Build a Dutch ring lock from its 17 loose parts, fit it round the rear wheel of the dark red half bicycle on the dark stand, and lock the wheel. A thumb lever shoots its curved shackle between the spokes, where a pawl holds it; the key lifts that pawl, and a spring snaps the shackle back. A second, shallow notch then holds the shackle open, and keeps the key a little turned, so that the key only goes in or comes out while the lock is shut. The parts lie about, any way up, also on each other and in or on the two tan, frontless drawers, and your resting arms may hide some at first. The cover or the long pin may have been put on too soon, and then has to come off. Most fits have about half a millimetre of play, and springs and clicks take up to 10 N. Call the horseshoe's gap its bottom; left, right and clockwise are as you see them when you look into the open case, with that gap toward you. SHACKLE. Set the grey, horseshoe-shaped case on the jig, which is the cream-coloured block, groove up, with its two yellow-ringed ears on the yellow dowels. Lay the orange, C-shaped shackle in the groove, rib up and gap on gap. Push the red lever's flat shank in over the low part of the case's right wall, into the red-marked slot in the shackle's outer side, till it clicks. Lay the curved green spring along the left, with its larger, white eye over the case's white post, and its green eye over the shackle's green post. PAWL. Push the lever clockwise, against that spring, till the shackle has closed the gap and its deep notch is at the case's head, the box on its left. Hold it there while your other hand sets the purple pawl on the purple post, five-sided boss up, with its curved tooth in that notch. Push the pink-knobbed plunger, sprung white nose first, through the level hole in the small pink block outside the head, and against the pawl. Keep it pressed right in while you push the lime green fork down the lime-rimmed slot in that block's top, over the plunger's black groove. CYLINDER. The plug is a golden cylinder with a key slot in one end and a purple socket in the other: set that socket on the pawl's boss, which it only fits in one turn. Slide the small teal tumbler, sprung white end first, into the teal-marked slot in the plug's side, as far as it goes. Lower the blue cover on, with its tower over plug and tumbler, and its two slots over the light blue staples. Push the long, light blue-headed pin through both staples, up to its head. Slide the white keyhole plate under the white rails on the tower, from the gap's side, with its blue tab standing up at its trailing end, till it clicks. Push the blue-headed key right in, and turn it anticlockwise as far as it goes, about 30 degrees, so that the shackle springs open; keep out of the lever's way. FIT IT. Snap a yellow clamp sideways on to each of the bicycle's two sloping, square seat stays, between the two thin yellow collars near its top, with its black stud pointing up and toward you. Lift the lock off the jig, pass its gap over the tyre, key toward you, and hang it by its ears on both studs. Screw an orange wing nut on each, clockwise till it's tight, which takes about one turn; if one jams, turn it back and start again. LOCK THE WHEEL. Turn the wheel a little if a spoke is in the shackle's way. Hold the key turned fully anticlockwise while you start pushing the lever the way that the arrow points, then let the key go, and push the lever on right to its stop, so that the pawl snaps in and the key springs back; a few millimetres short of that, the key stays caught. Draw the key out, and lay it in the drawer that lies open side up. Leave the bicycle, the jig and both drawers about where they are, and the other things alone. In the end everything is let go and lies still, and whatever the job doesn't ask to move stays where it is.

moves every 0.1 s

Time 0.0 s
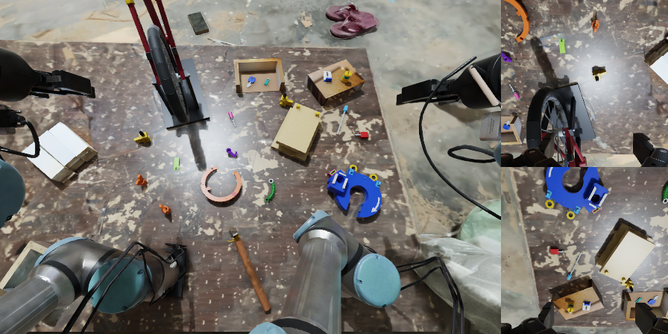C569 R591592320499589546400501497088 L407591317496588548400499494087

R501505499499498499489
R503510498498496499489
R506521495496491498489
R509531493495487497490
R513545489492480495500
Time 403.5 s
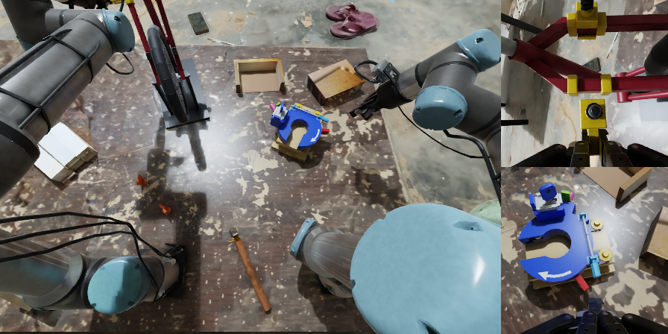C569 R586643348473594521560500580000 L392603415502564577519575437013

L505498499
L505498500
L505499500
L504499500
L503499500
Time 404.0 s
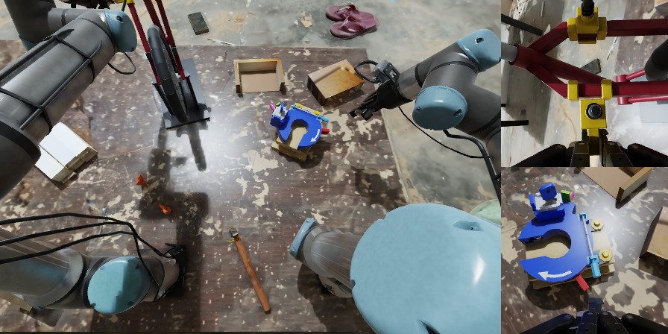C569 R586643348473594521560500580000 L393602416502564577518575437013

L503499500
L503499500
L503499500
L503499500
L503499500
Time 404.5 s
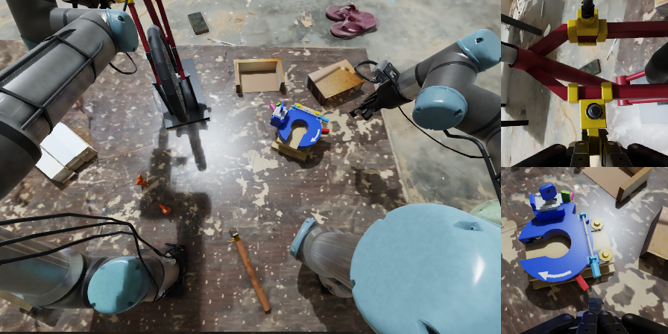C569 R586643348473594521560500580000 L394602416502564577519575437013

L504499501
L505499501
L505500501
L503500500
L502500500
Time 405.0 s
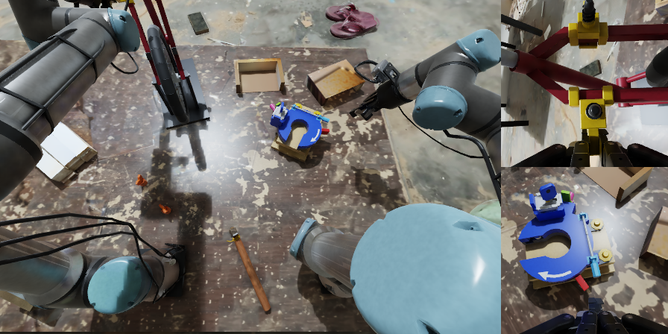C569 R586643348473594521560500580000 L395602416502564577519575437013

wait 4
L503500500
L504500501
L506500501
L505500501
L504500501
L504500501
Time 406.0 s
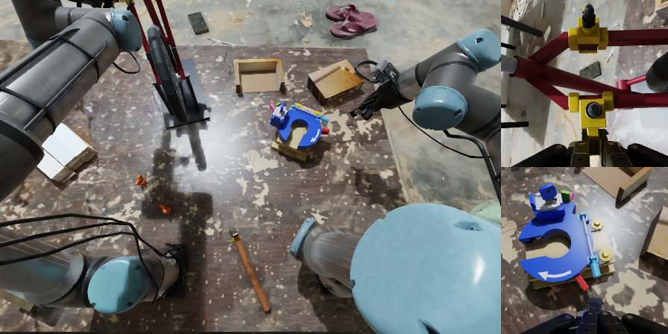C569 R586643348473594521560500580000 L397602416502564577519575437013

L504501501
L504501501
L503501501
L503501501
L504501501
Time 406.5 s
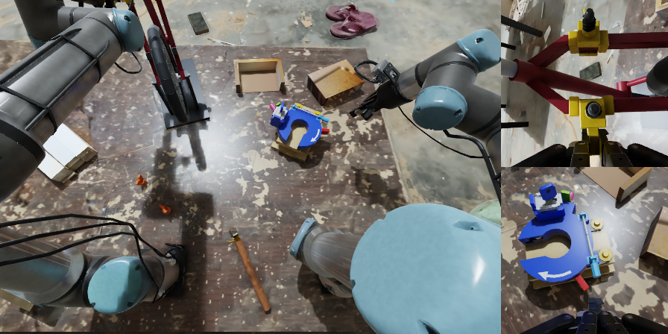C569 R586643348473594521560500580000 L398602417502564577519575437013

L504501501
L504501501
L504501501
L504501501
L505500501
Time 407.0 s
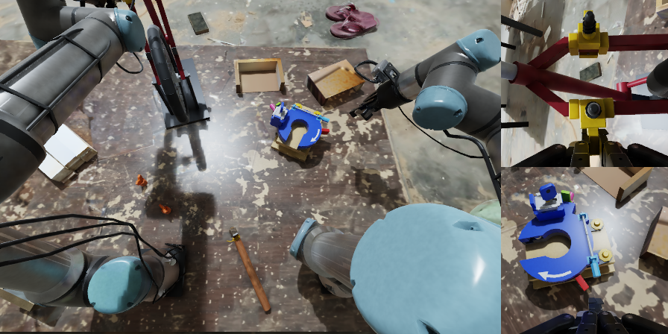C569 R586643348473594521560500580000 L398602417502564577519575437013

L505500502
L505501502
L504501501
L503500501
hold
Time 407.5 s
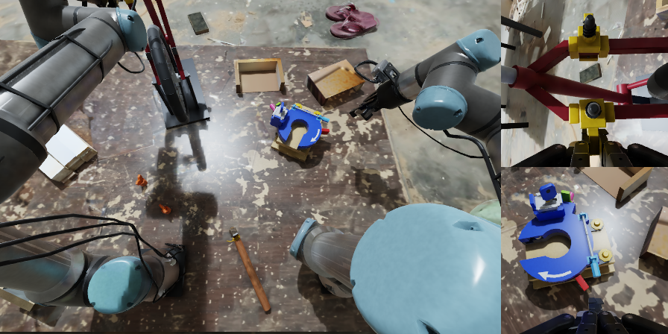C569 R586643348473594521560500580000 L399602417502564577519575437013

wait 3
L501500500
L500500499
L500500499500500500514
L500500499500500500512
L500500499500500500512
L500500499500500500512
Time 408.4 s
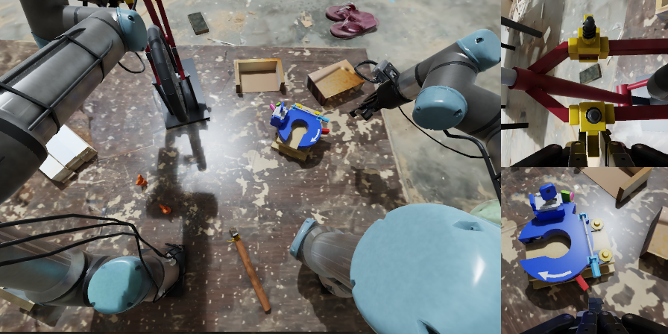C569 R586643348473594521560500580000 L400602417502564577519575437022

L498500499500500500505
L498500499
L498501499
L498501499
hold
hold
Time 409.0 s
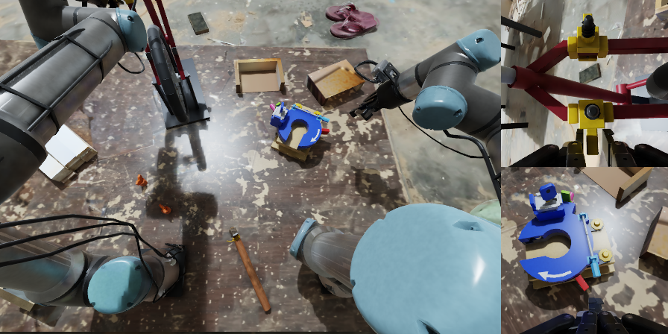C569 R586643348473594521560500580000 L399602417502564577519575437024

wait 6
L500495496
L500491490
L500483480
L499477472
L502475468
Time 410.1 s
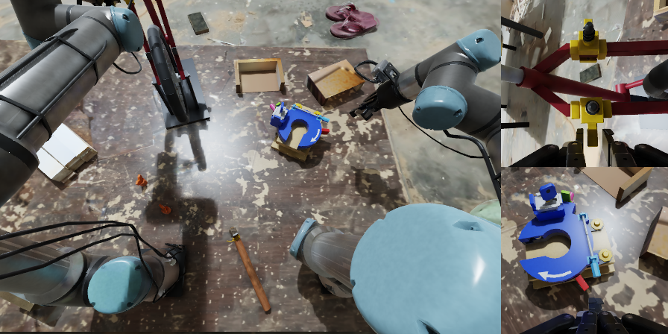C569 R586643348473594521560500580000 L399598413502564577519575437024

L504474467499499499500
L511479470498498499540
L517483473497496498540
L529489476495494497540
L539494478493492497540
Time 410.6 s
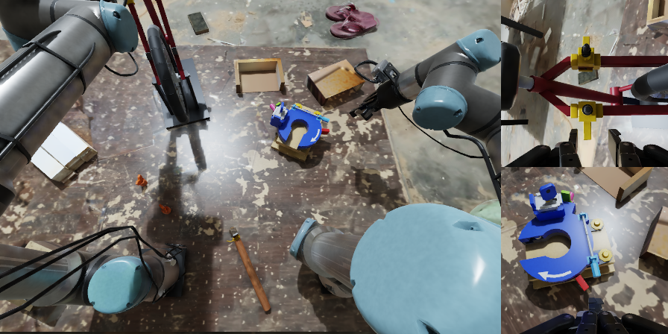C569 R586643348473594521560500580000 L403592405501566575522574436045

L555497477490489495538
L568499475487487494524
L582500471485484493511
L592499469483482492511
L599499467482481492500
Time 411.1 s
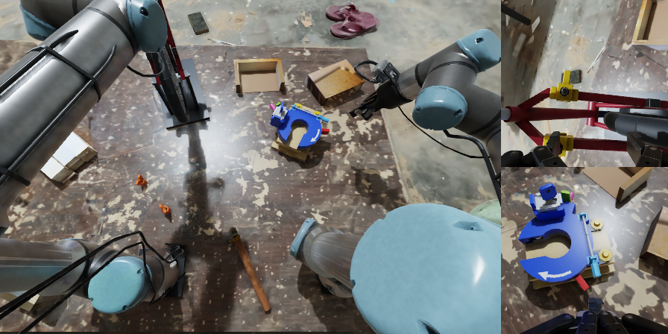C569 R586643348473594521560500580000 L424592398496576565536562430076

L603499465482480492500
L605499465482480492500
L606498464482479492500
L606499464481479492500
L607500464481479492500
